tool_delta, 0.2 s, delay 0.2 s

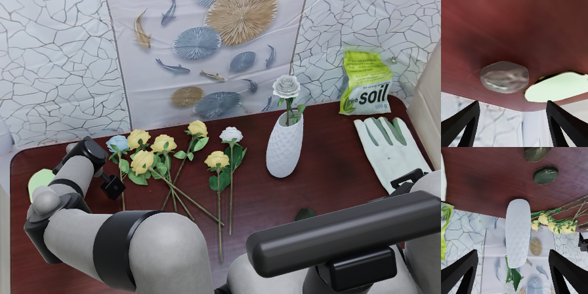R 320 946 511, -45 72 53, -76 0 -65, 69. L -338 1091 658, -44 86 28, -55 -1 -84, 65. Camera 1138, 0 83 55, 100 0 0

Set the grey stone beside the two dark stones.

R500500500500500500501 L521492526501501501495
